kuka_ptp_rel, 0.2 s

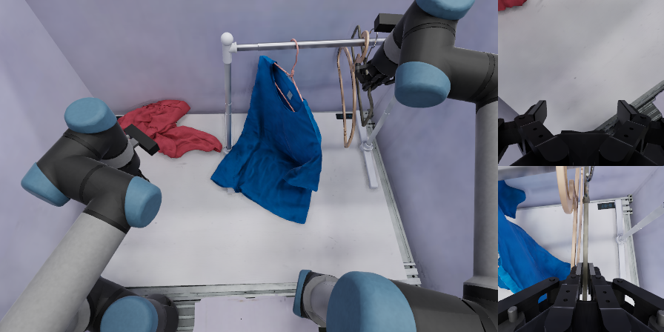R joints -197 -98 88 -97 -87 -10, 515 -310 454, 30 -3 -95, -12 -99 0, 6. L joints -204 -116 117 -89 -90 17, 326 304 289, -4 1 -100, -66 -75 2, 85. Camera 10 26 976, 47 -3 -88, -4 -100 1

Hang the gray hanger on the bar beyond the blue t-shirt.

R: PTP_REL {A1 -0.59, A2 -1.61, A3 0.33, A4 1.32, A5 0.17, A6 -0.56}
R: GRIP(0.0)
